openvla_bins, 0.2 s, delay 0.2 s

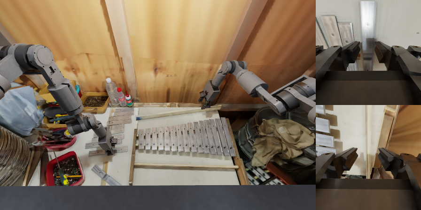R 303 -6 1035, -11 53 84, -15 -85 51, 49. L -277 269 919, 0 58 81, 13 81 -58, 36. Base. Camera 931, 0 -59 -81

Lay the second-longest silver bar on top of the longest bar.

128 128 128 128 128 128 169 128 129 130 128 128 128 127 128 128 128
